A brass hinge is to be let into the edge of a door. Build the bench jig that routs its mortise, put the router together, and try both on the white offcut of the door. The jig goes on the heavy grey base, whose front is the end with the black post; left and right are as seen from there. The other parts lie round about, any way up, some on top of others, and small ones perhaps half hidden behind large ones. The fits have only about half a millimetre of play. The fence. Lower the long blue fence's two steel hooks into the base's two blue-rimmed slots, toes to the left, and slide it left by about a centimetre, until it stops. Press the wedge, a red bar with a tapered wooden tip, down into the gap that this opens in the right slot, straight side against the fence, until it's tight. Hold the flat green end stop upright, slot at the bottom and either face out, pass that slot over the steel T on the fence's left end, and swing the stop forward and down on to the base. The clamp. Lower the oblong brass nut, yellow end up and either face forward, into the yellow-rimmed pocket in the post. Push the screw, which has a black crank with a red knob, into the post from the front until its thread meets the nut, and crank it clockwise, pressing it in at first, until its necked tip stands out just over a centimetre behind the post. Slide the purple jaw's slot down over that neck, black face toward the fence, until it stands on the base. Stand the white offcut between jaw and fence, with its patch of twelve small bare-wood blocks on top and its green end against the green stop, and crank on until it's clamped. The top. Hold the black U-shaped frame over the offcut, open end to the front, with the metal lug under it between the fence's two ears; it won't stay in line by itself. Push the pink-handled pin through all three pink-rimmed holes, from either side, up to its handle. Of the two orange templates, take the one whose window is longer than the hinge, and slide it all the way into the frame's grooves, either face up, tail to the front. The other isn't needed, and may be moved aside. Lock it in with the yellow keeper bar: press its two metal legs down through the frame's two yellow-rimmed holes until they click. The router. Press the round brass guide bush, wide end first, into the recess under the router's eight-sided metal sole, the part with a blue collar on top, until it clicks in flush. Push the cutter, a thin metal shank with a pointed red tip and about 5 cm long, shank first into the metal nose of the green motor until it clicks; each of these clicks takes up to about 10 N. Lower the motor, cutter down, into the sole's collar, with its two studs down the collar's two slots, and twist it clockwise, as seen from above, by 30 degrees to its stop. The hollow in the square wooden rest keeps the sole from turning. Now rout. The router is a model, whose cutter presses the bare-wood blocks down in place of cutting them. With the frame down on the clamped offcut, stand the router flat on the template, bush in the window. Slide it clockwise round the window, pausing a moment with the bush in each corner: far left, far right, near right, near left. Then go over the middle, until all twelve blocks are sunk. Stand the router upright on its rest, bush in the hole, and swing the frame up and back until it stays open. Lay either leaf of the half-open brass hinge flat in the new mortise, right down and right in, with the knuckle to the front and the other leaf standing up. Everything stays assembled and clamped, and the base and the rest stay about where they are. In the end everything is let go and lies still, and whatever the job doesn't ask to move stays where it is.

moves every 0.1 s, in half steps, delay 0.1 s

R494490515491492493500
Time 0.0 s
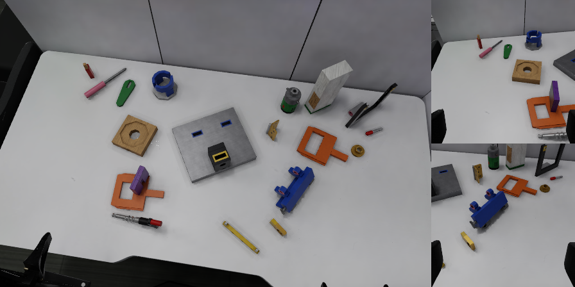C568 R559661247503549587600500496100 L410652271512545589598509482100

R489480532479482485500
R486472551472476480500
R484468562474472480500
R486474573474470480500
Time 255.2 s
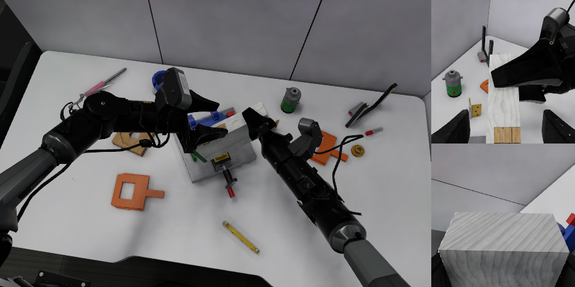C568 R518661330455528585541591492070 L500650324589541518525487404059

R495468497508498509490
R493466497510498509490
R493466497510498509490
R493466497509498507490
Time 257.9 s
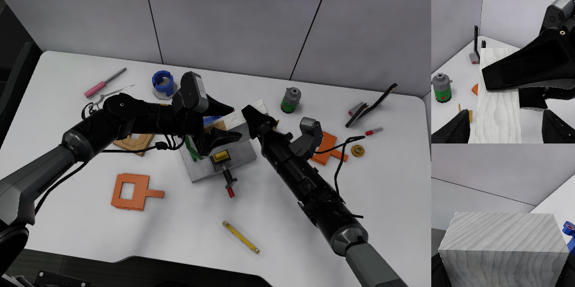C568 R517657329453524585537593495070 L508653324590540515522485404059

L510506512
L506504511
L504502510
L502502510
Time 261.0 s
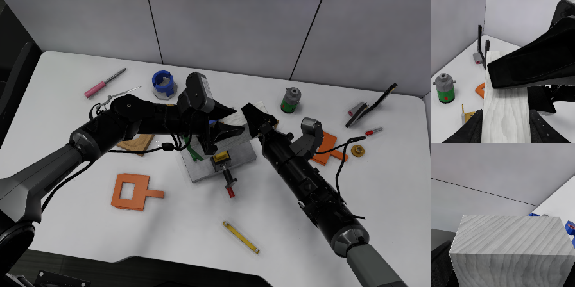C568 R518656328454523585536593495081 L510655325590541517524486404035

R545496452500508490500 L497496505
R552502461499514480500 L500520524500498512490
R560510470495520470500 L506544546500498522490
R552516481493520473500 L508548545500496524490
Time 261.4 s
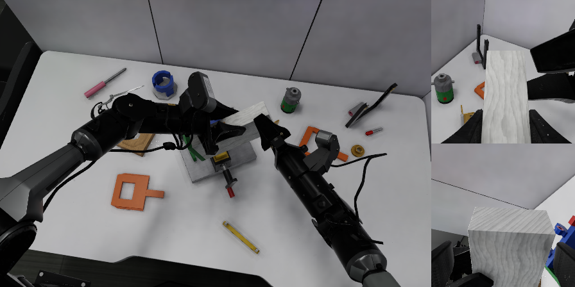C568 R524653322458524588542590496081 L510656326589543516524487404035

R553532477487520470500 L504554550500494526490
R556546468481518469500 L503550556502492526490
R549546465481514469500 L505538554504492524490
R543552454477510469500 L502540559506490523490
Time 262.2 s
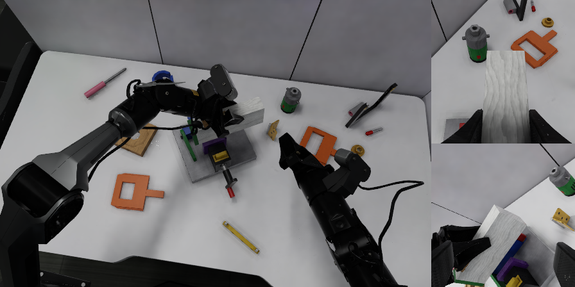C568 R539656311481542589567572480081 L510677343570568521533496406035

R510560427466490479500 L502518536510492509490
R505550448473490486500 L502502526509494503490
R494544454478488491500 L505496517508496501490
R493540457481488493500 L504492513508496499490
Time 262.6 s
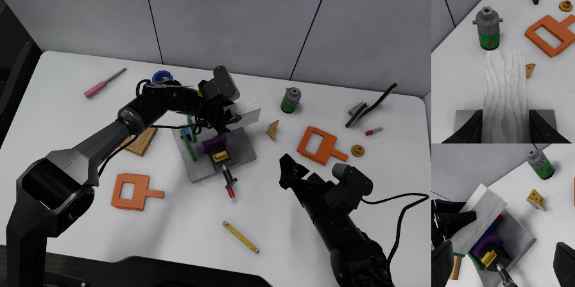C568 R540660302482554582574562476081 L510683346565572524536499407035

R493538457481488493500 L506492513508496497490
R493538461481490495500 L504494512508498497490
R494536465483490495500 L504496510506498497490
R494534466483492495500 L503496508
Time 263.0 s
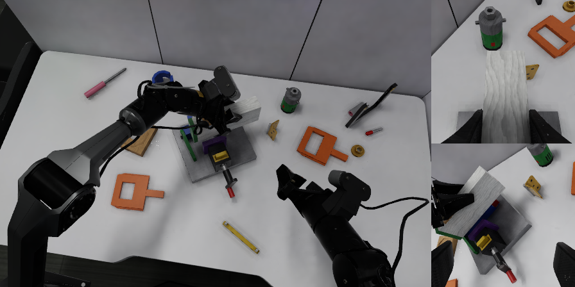C568 R539662298479558579578559477081 L510684347565572525537500407035

R495534468483492497500 L503496508
R495532468483494497500 L503496508506498497490
R495532468485492496500 L503496508506498499490
R498530474488496498500 L503492508
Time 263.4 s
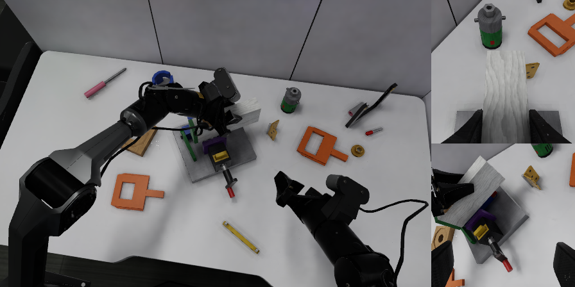C568 R538663295477561576579557478081 L510685347565572525537499407035

R499530480488496498500 L503490508
R497528484488498498500 L503488508506498497490
R497526484489498498500 L503486508506498497490
R500526486490500500500 L503486508506498497490
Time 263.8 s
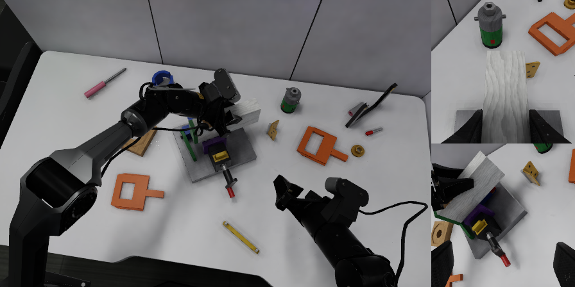C568 R538664294476562575580556479081 L510686347565572525537500407035

R500524488490500500500 L503488506
R498520488492498499500 L503490504
R499514492494500499500 L500490502
R499510496 L500492500
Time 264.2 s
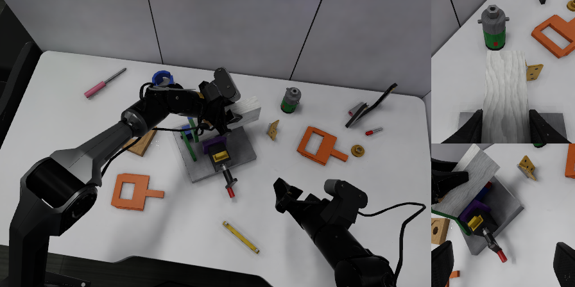C568 R538666292476564573580555477081 L510686348565571527538501407035

R500506498 L500494500
L500494500
L500494500
L500494500
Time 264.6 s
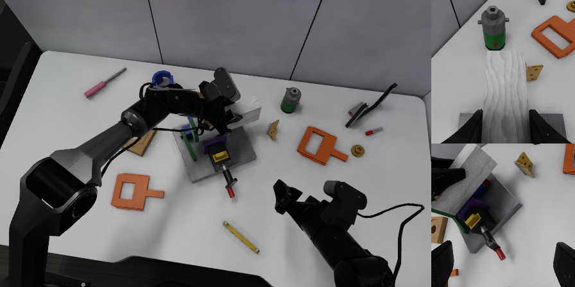C568 R538667292477565572580555476081 L510685348565571527538501407035

hold
hold
hold
hold
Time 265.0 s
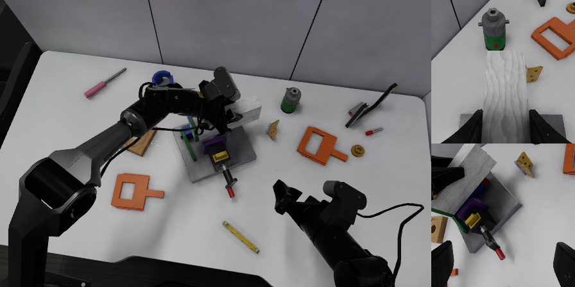C568 R538667292477565572580555476081 L510685348566570527538501407035

L500504500500500502490
L500506498501500504490
L500506500
L500508500
L498508502
L498510502
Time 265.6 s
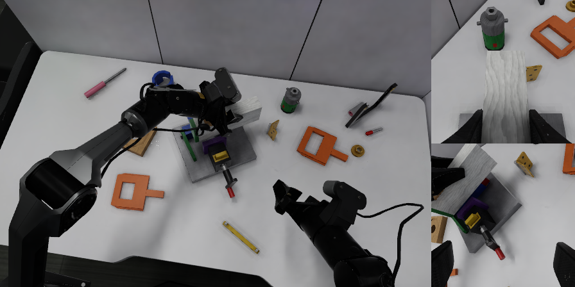C568 R538667292477565572580555476081 L510685348565571527537502407035

L498516502
L498522502
L498526500
L498528500
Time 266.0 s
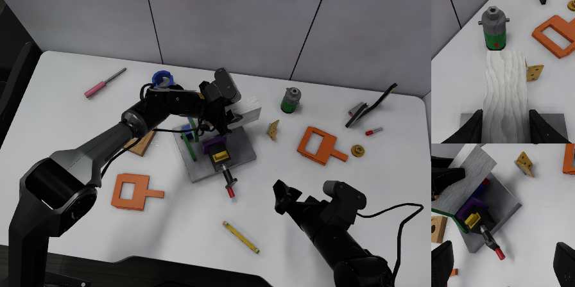C568 R538667292477565572580555476081 L510685348565571528538502407035

L500530500
L500532502
L500536502
L498536500
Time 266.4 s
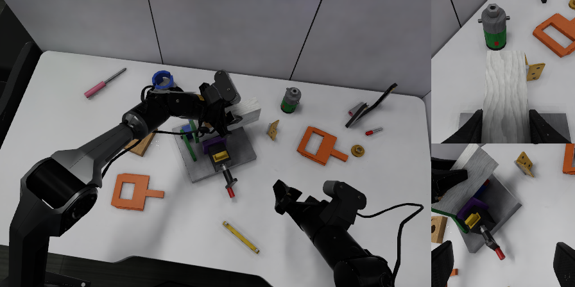C568 R538667292477565572580555476081 L510687348565570528538503407035

L498536500
L498536500
L498536500
L498536500
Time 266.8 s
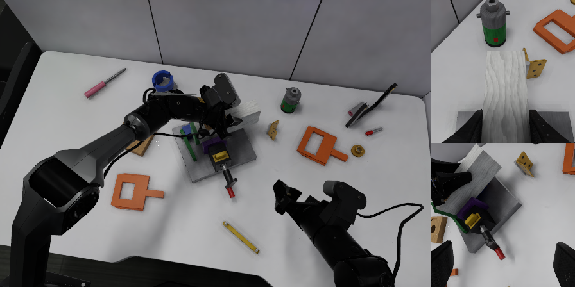C568 R538667292477565572580555476081 L510690348565570528537503407035

L498536500
L498536500
L498536500
L498536500
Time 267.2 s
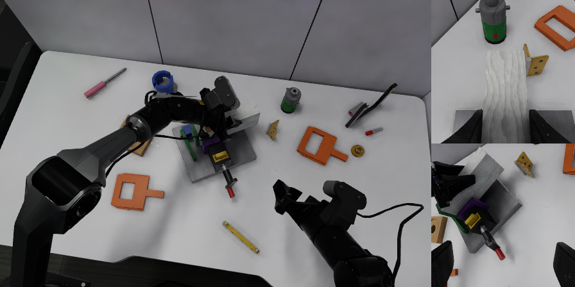C568 R538667292477565572580555476081 L510693348565570528537503407035

L498536500
L498538500
L498538500
L496536499
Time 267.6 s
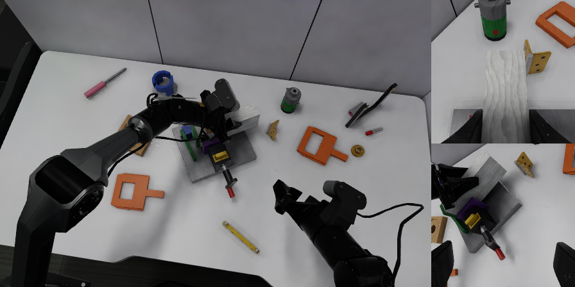C568 R538667292477565572580555476081 L511696348565570529538503407035

L496532499
L496526499
L496522499
L496520499
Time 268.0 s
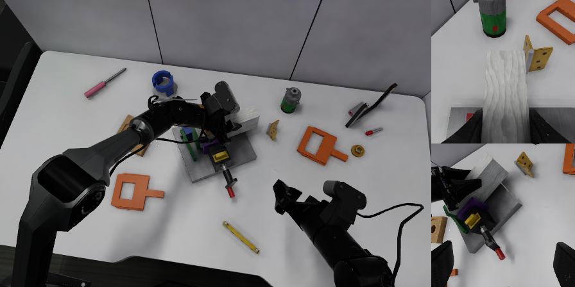C568 R538667292477565572580555476081 L511698348565570529537503407035

L496520499
L496518499
L496512501
L498506500
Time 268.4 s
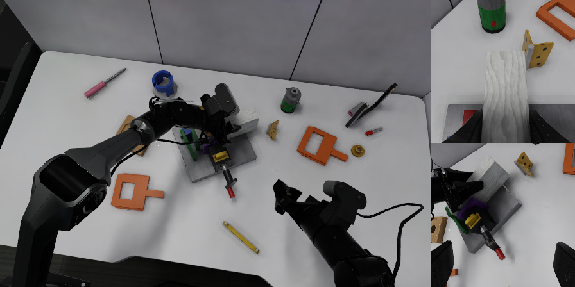C568 R538667292477565572580555476081 L510700348565571528537502407035

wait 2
L494502503
L491502508
L487502508498500502490
L485500507
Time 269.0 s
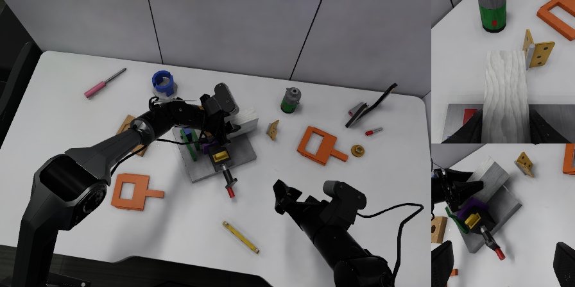C568 R538667292477565572580555476081 L510700348565571528538502407035

L484498503
L486498498
L485500494
L483500493
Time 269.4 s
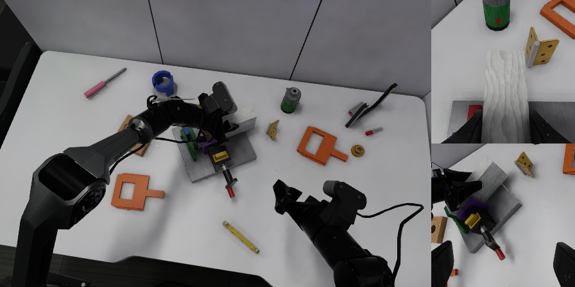C568 R538667292477565572580555476081 L509700349564571528538502408035

L481498493
L485498496
L489500498
L491500497
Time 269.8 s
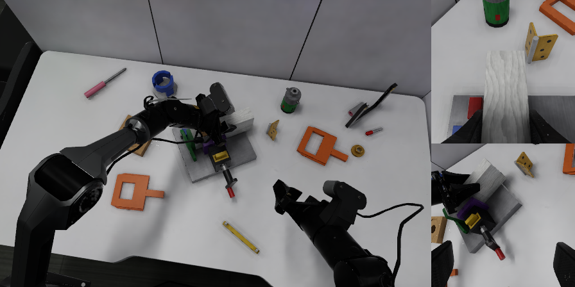C568 R538667292477565572580555476081 L507700348564571528538502407035

L491498497
L491498497
L491500497
L492500499
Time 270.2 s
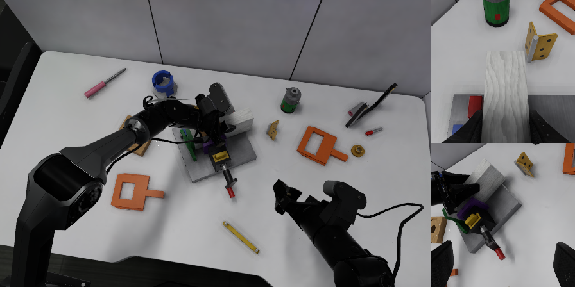C568 R538667292477565572580555476081 L507700348564571528538502407035

L494498499
L496500501
hold
hold
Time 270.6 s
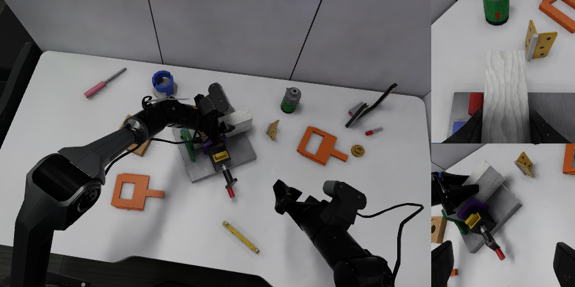C568 R538667292477565572580555476081 L506700348564572527538502407035

hold
R486516511493488493460 L502502498
R473532521485476484460 L505506495
R460540527482468479463 L505506495
R454542528480464479482 L504506497
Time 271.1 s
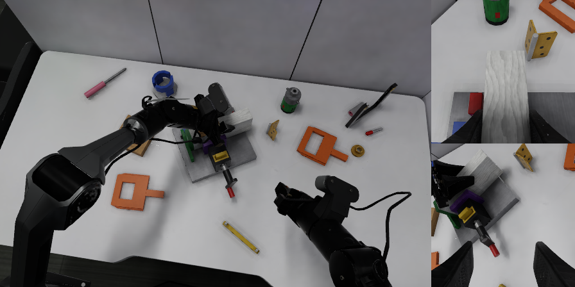C568 R536671294476570567585549479042 L506700348564572527538502407035

R454544526480462479494 L502504498
R453548522480460479500 L502502498
R450550519481458483500 L502502498500500500514
R450552517481458483500 L502502498498500500509
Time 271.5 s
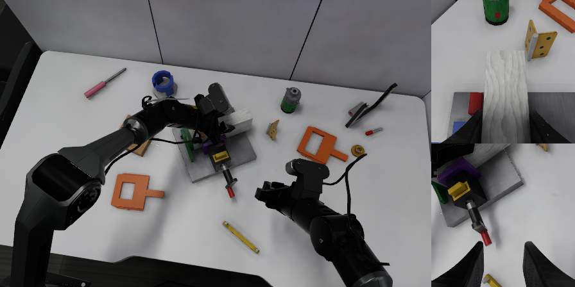C568 R529680298473581552593536493031 L506700348564572527537502407035

R447554513481458485500 L502502498500500500507
R447556511482456487500 L505506493
R448558507482456489500 L496496487
R448560505482456491500 L483482485
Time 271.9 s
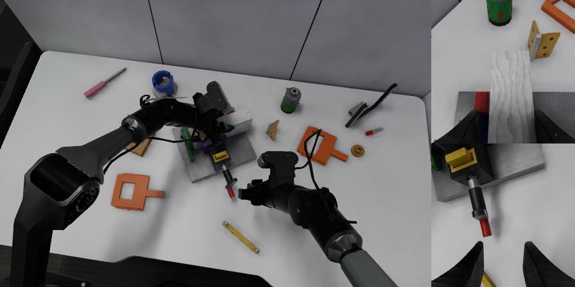C568 R521691301470589536595527512031 L505700348564571528538502407044

R447562501483456493500 L473472482
R447564499481454495500 L471466483498496500500
R463540498488468498500 L463462476498486498500
R479514497494484501500 L460458468496474499500
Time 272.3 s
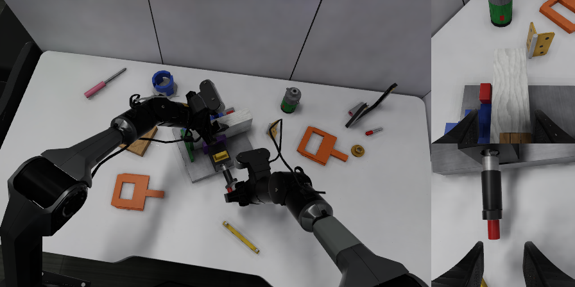C568 R513703301469593519592524532031 L501694346564571529539503408044

R489494498498494502500 L452454466497466496500
R492488501 L448452466501460494500
R492488501 L459462472501466494500
R492488501 L456466469503468493500
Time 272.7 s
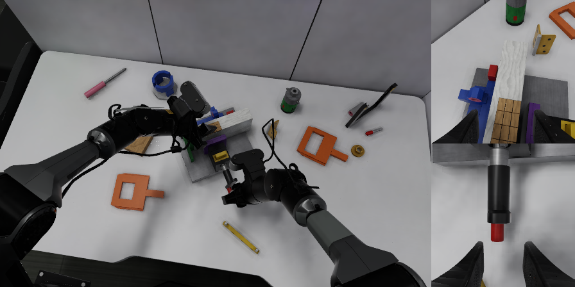C568 R512705301468594516590524536031 L492685341559570540554501416044

R494492501 L450466466503466491500
R496494501 L452470466503470491500
R498496500 L449470464504470489500
L447472460506468489500
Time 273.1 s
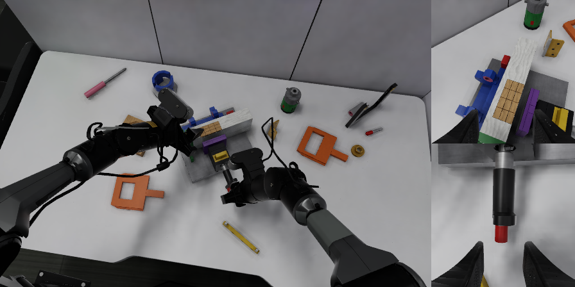C568 R512704301467593515590525536031 L483679335554567551568500427044

L447474460506470489500
L445476461506470485500
L440476459508470485500
L442478459510472484500
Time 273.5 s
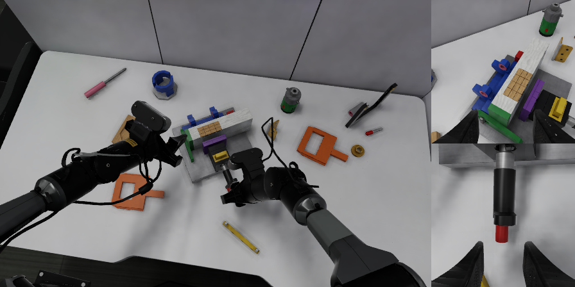C568 R511704301467593515590526536031 L473673328549562561579497439044

L440482457509472480500
L440484455509474478500
L444486459509476480500
L463488472508484487500
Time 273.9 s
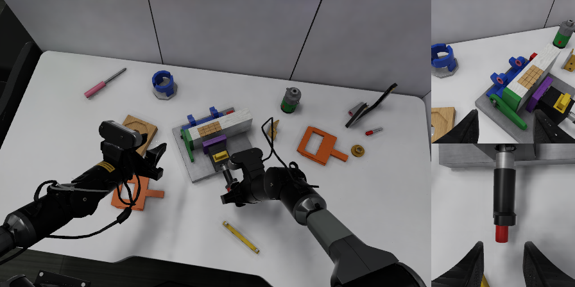C568 R511704301467593515590526536031 L463670320545554571587491452044

L470492477508488488500
L472496478506490489500
L472498478506490487500
L479496481504492489500
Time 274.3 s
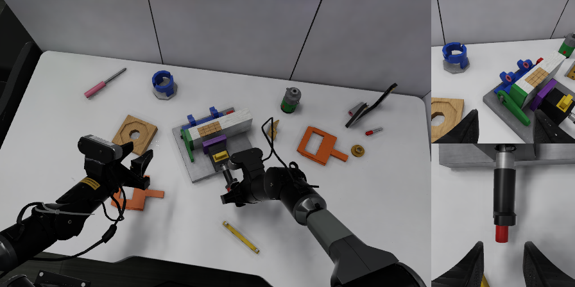C568 R511704301467593515590526536031 L456669315543549576590486459044

L484496487505494491500
L488496490505494495500
L488498490505494493500
L488498490505496495500
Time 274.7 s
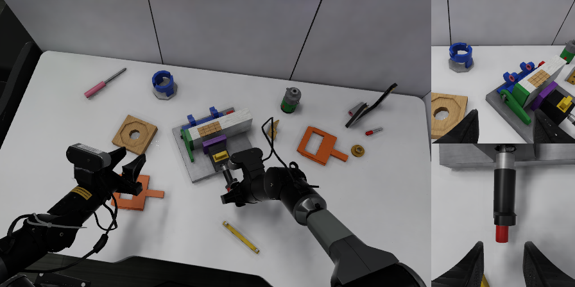C568 R511704301467593515590526536031 L453668313542545579591483462044

L488500490503496495500
L490500491503496495500
L495498497
hold
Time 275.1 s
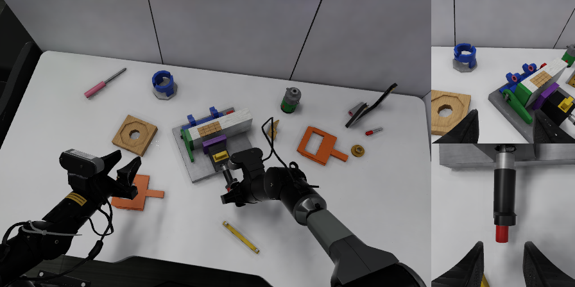C568 R511704301467593515590526536031 L451668311541543580591482463044

hold
hold
hold
hold
